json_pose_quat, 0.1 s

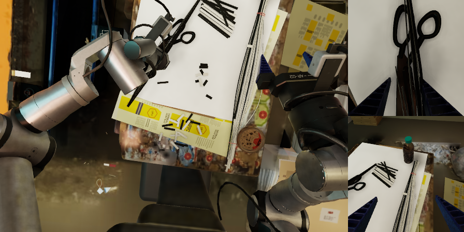R 443 -211 215, 81 13 -57, 16 -99 0, 103. L 467 115 23, 36 -23 -90, -53 -85 0, 53. Camera 312 51 700, -9 -1 -100, 10 -99 0
{"right": {"position": [0.443, -0.211, 0.215], "rotation": [0.037, -0.883, -0.074, -0.462], "gripper": 0.103}, "left": {"position": [0.467, 0.115, 0.023], "rotation": [0.061, 0.938, -0.268, 0.210], "gripper": 0.053}}

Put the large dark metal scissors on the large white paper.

{"left": {"position": [0.467, 0.115, 0.024], "rotation": [0.061, 0.938, -0.269, 0.210], "gripper": 0.054}}
